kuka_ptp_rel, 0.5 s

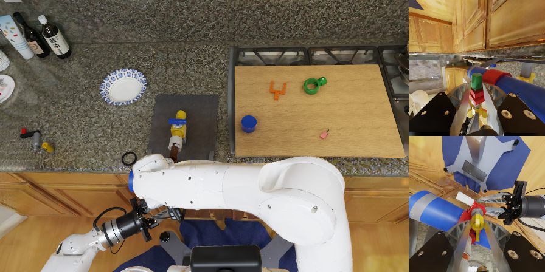R joints 62 -102 -27 -97 30 -30 46, 288 169 130, 21 9 -97, -46 89 -2, 22. L joints -29 28 68 -105 118 34 60, 285 176 49, 43 -90 -1, 90 43 -1, 24. Camera -12 0 1031, 49 6 -87, 0 -100 -7

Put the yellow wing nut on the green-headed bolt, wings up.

R: PTP_REL {A1 -0.87, A2 0.12, A3 1.21, A4 0.03, A5 -0.06, A6 0.97, A7 1.38}
R: GRIP(0.0)
L: GRIP(0.0)
